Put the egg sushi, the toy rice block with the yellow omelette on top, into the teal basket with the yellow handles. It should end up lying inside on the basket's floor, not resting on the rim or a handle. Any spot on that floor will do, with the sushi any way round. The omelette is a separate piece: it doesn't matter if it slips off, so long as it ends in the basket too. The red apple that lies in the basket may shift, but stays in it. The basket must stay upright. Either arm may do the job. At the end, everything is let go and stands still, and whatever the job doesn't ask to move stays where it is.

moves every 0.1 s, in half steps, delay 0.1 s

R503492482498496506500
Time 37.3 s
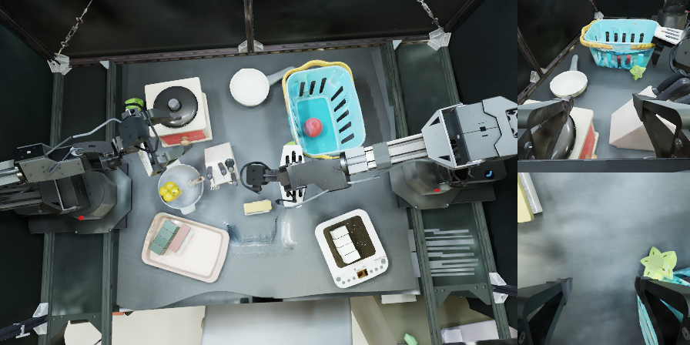C579 R523714289505598518499518402065 L459677308583540538461493592064

R509484463493494514500
R498472440488488525500
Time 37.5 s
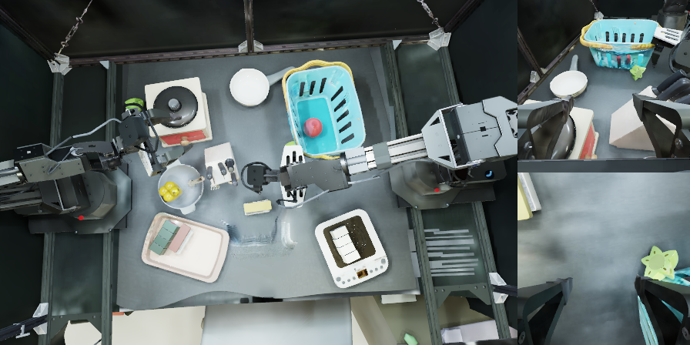C579 R524715288505598517500517402065 L459677308583540538461493592064

R486462417486484533500
R485466431488488527500
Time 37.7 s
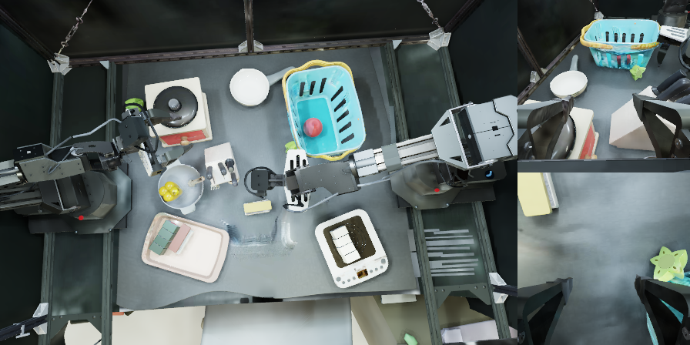C579 R524713283497599514502514401065 L459677308583540538461493592064

R473472434488486529500
R459476433485486535500
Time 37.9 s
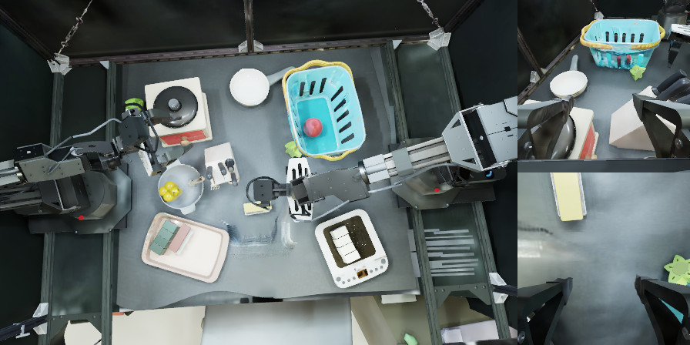C579 R522712277489599511506511401065 L459677308583540538461493592064

R464478443486488529500
R451484458488490523500
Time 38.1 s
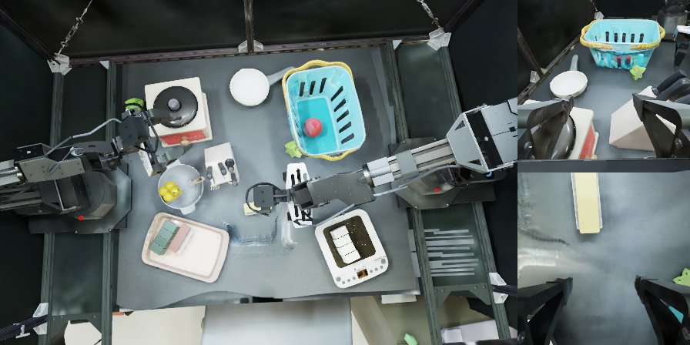C579 R519711273480598506509508401065 L459677308583540538461493592064

R440492473491492519500
R437496481493494516500
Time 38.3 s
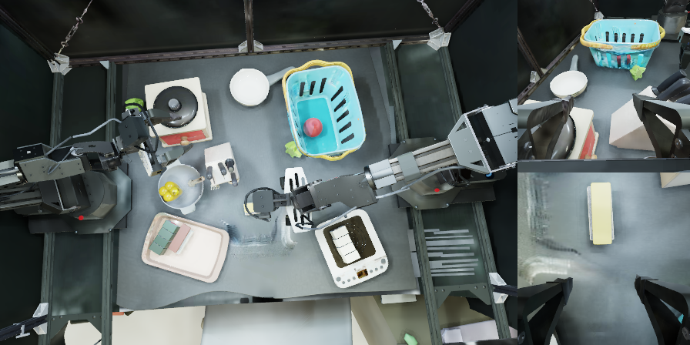C579 R516711270475597503511506401065 L459677308583540538461493592064

R438498491493496514500
R444498500495498512500
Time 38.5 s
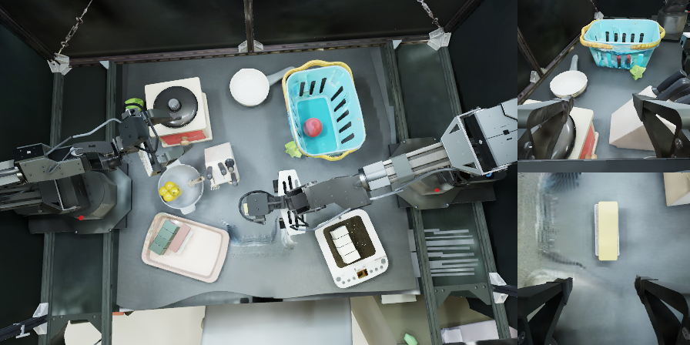C579 R511711268472596500514505401065 L459677308583540538461493592064

R450498502495498510500
R456496503495498510500
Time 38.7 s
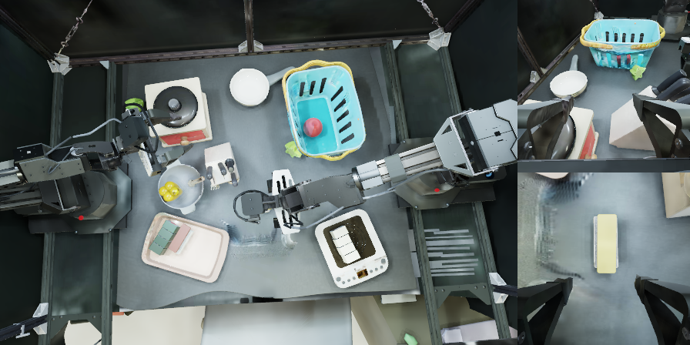C579 R508712269470595499515504401065 L459677308583540538461493592064

R462496501497498508500
R470492500497500508500
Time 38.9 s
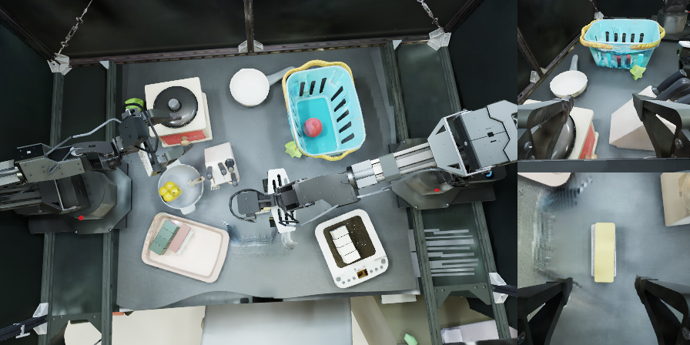C579 R505713269468595498515503401065 L459677308583540538461493592064

R474492498497500508500
R474492498498500506500
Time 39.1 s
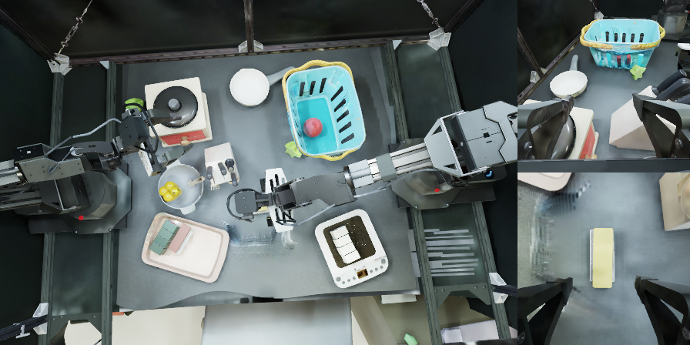C579 R504714269468595498516503401065 L459677308583540538461493592064

R474492500498500506500
R472490502497500508500
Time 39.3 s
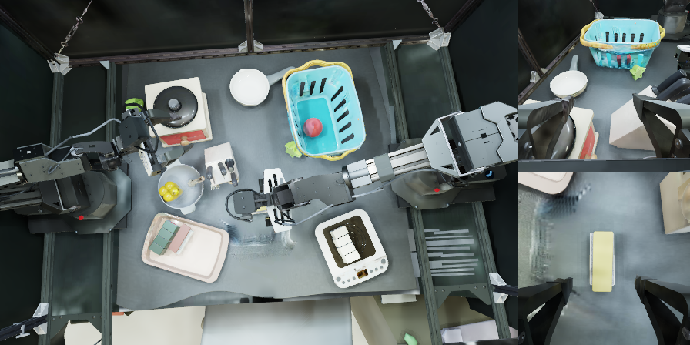C579 R503714269467594498516503401065 L459677308583540538461493592064

R474490500497500508500
R476490496498500506500
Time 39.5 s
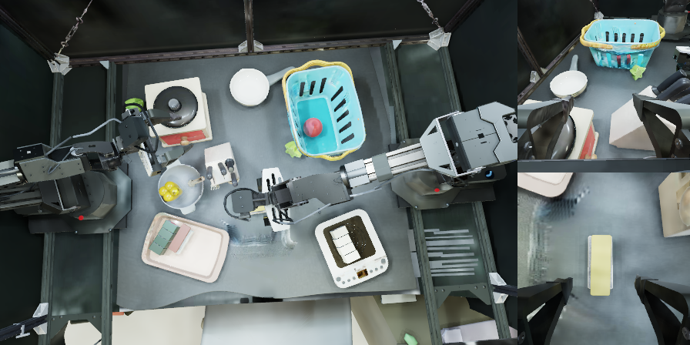C579 R501714270467594498516503401065 L459677308583540538461493592064

R480490497
R484488497
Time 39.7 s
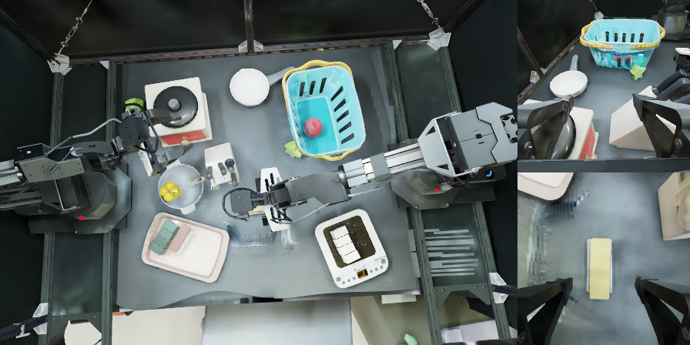C579 R501714270466594497516503401065 L459677308583540538461493592064

R488488499
R488488499
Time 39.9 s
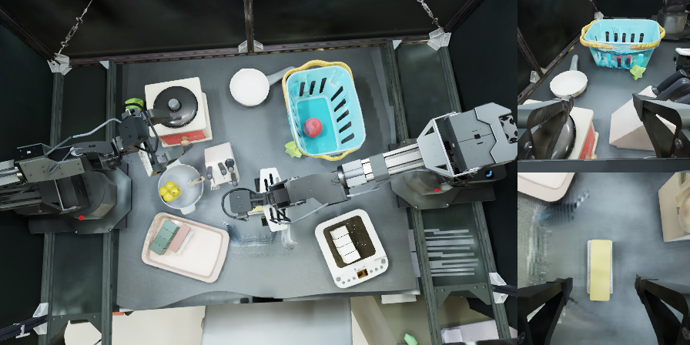C579 R500714270466594497516503401065 L459677308583540538461493592064

R488486499
R488488499
R488488499
R488488499
R490490497
R490490497
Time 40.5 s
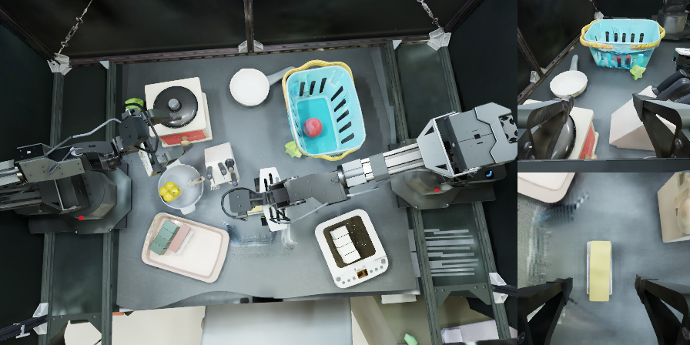C579 R500714270466594497516503401065 L459677308583540538461493592064

R492490499
R492490499
R492492499
R492492499
R492492499
R492490497
R492490497
R492492499
R492492499
R492490499
R492492497
R492490499
R494492500
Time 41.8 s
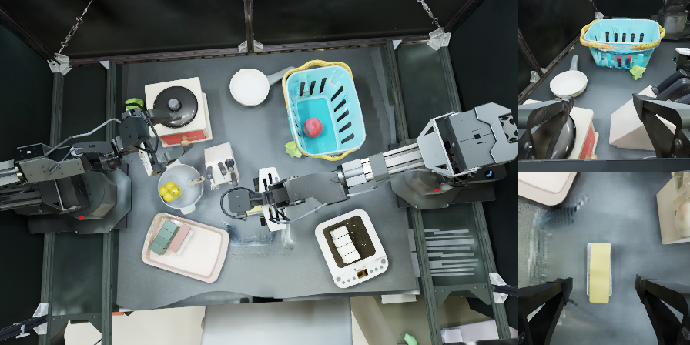C579 R499714270465594497516503401065 L459677308583540538461493592064

R496494500
R494492498
R496496498
R494492498
R496496498
R496494498
R496496498
R496496500
R496494498
R496496498
R496494500
R496494498
R498496500
R496496498
R498496500
R496496500
R498496500
R498496500
hold
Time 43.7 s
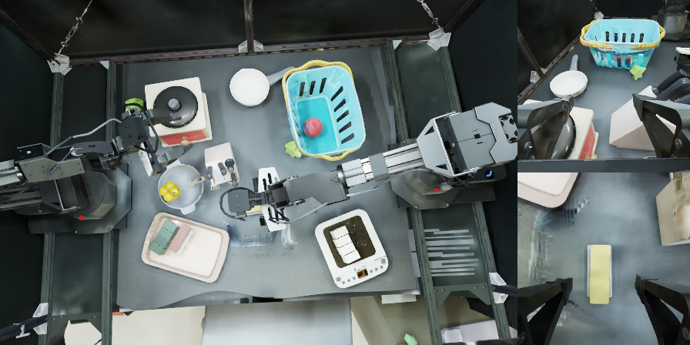C579 R499713270465594497516503401065 L459677308583541538461493592064

hold
R498514500
R498528500
R500528500
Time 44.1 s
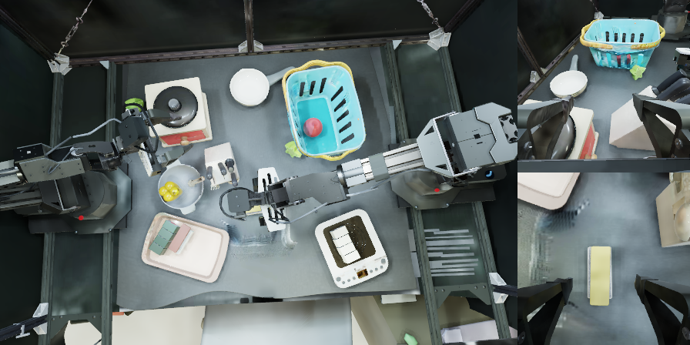C579 R498714269464593496516502401065 L459677308583541538461493592064

R506536502
R510538503
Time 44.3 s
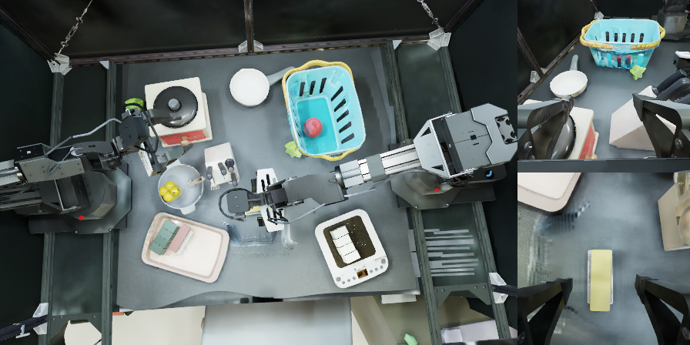C579 R497715269463593496516502401065 L459677308583541538461493592064

R510538503
R510536503
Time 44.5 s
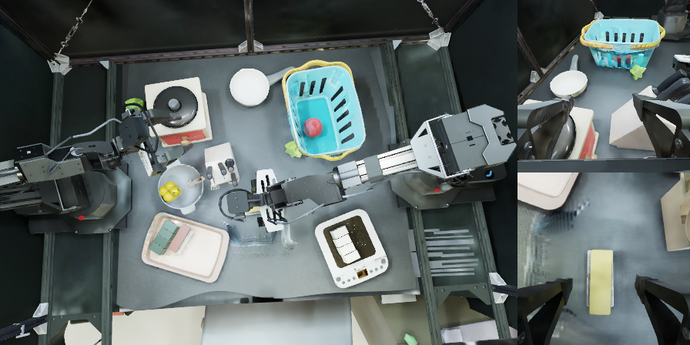C579 R497717269463593496516502401065 L459677308583541538461493592064

R510528503
R510524503
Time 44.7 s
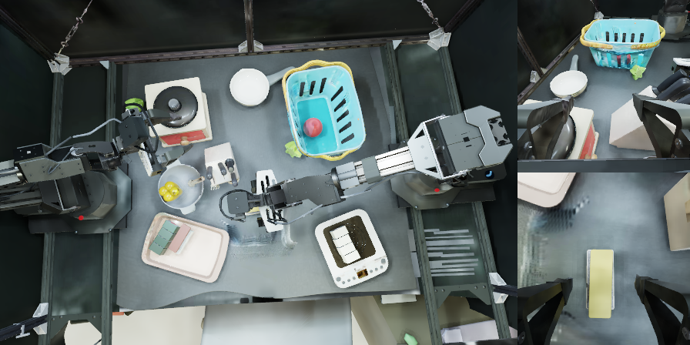C579 R497719269463593496517503401065 L459677308583541538461493592064

R512526503
R510526503
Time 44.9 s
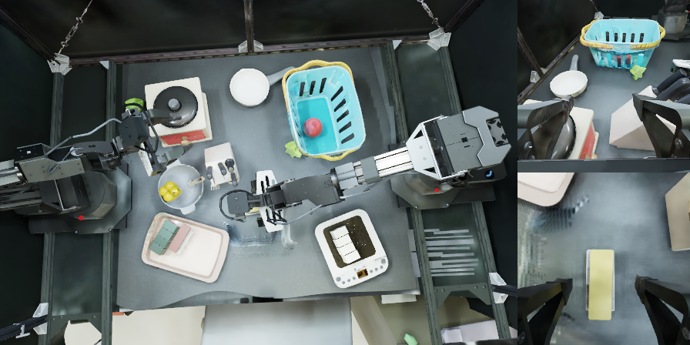C579 R497720269463593496517503401065 L459677308583541538461493592064

R510524505
R510522505
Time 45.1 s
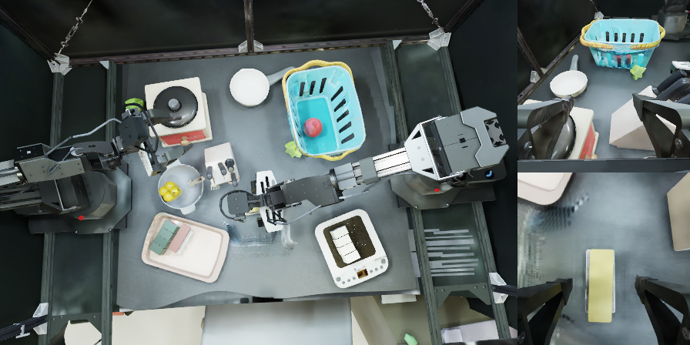C579 R497721269463593496517503401065 L459677308583541538461493592064

R510522505
R512520505500500496491
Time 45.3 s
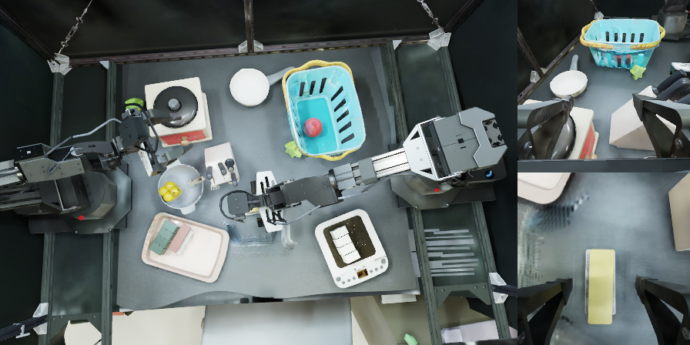C579 R497722269463593496517503401065 L459677308583541538461493592064

R512516505500502496491
R512514503500502496482
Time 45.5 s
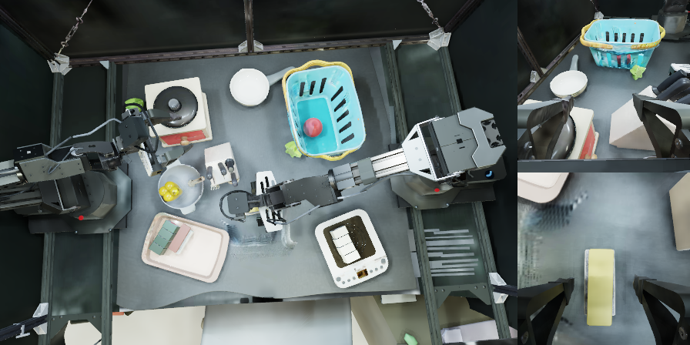C579 R497723269463593496516502401059 L459677308583541538461493592064

R510514503500500498482
R510514503500500498482
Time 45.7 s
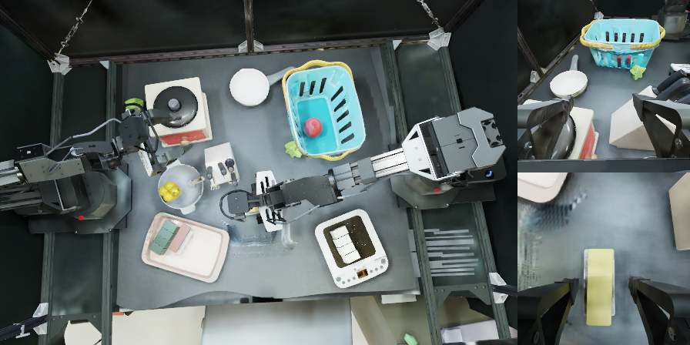C579 R497723269463593496516502401047 L459677308583541538461493592064

R510512503500500496482
R512512503500500496482
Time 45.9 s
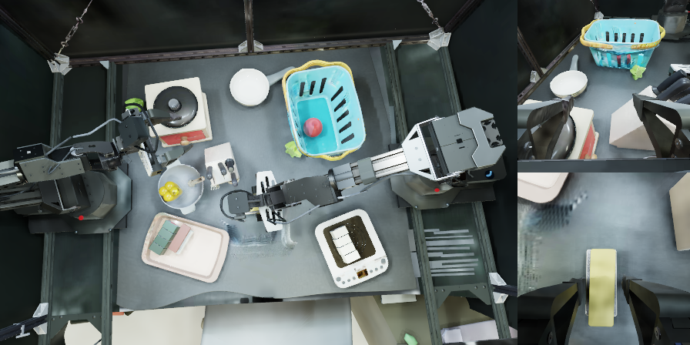C579 R497723269462593496516502401035 L459677308583541538461493592064

R512512503500500496482
R512512503502500496491
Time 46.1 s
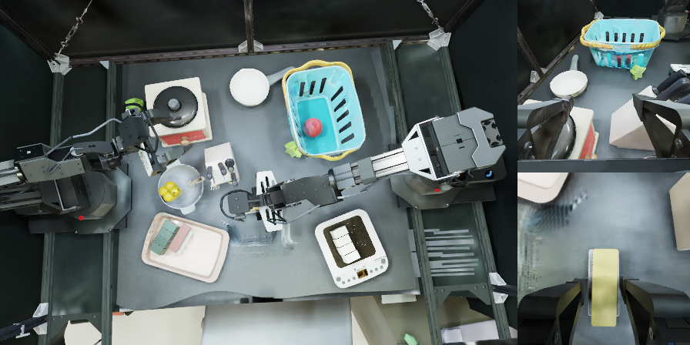C579 R497723269462593496516502401032 L459677308583541538461493592064

R512512503502500496491
R512512503502500496491
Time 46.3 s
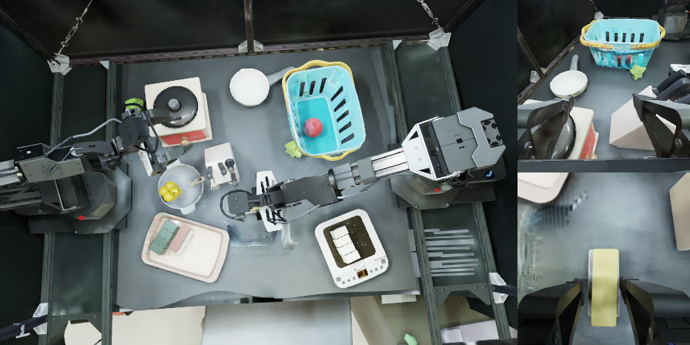C579 R497723269462593496516502401032 L459677308583541538461493592064

R512514503
R512512503
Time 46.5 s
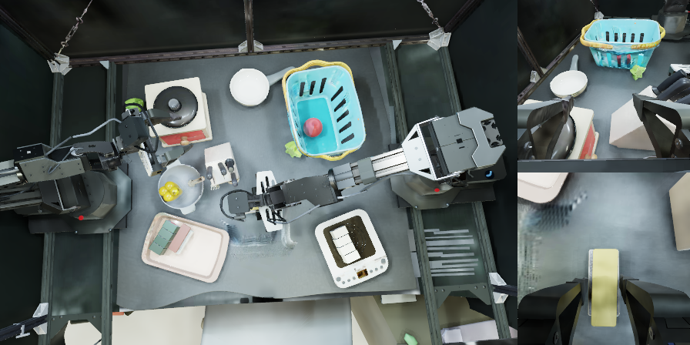C579 R497723269462593496516502401032 L459677308583541538461493592064

R512512501
R512512503
R512512503
R512512503
R512512501
R512512501
R512512501
R512512501
R512512501
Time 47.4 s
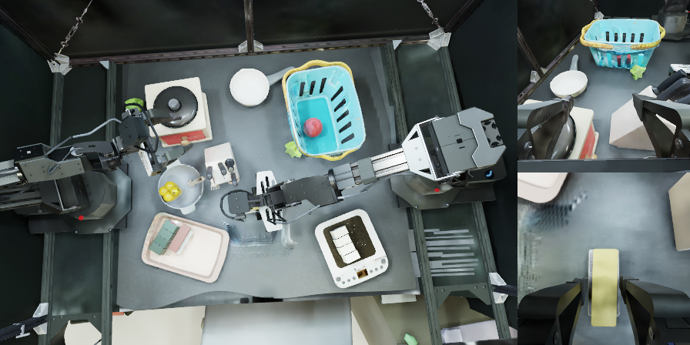C579 R497723269462593496516502401032 L459677308583541538461493592064

R512512501
R518494499500502494490
R520476495502502494490
R529444494504504494490
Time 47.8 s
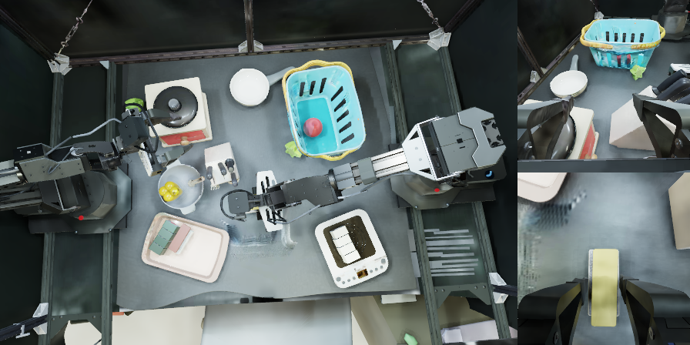C579 R498723270464593497515502401032 L459677308583541538461493592064

R531418492504506496490
R536388495504506498490
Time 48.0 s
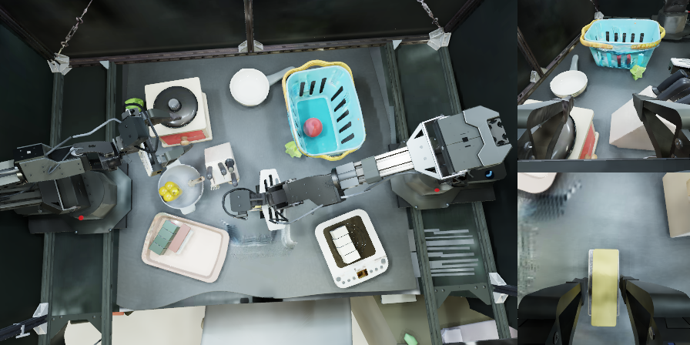C579 R501720271467594499513504401032 L459677308583541538461493592064

R540374503506506498490
R540372525506506500490
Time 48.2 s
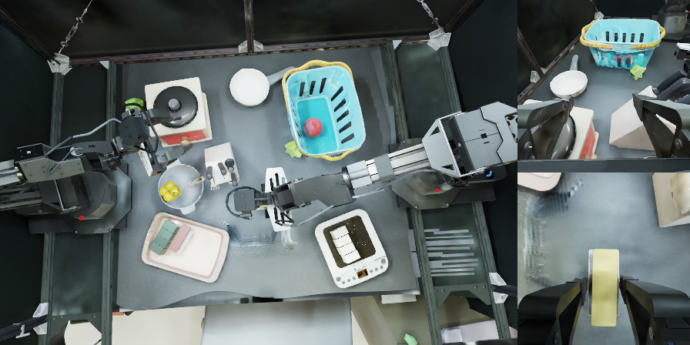C579 R505712271470595502511505401032 L459677308583541538461493592064

R541374541504504502490
R543390563
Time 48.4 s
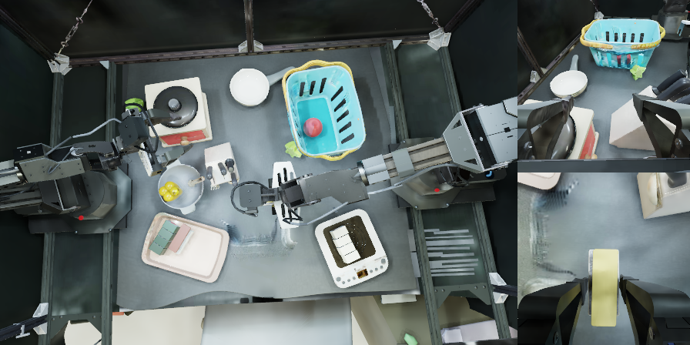C579 R509702273471596504509507401032 L459677308583541538461493592064

R544402583
R542430589
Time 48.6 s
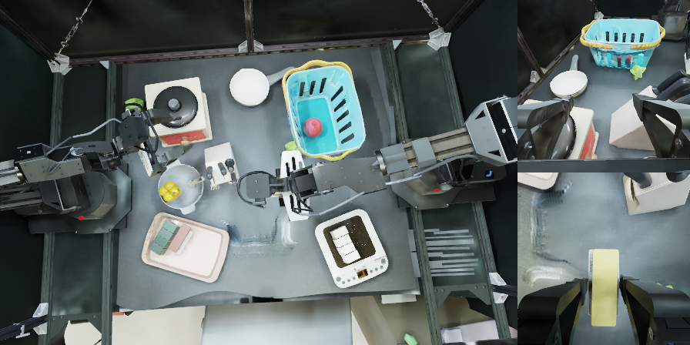C579 R513693279470595505509508401032 L459677308583541538461493592064

R538452581
R535464571
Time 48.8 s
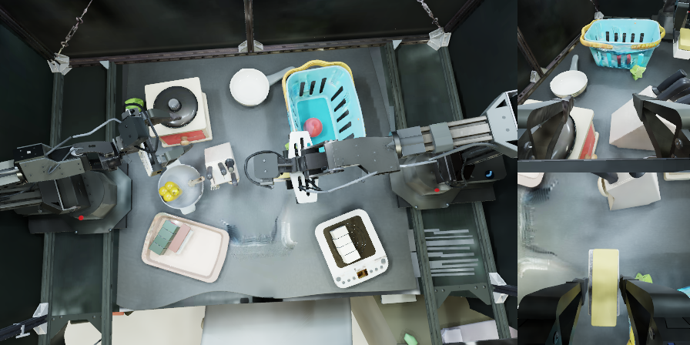C579 R516687287470595505509508401032 L459677308583541538461493592064

R523474544
R523478546
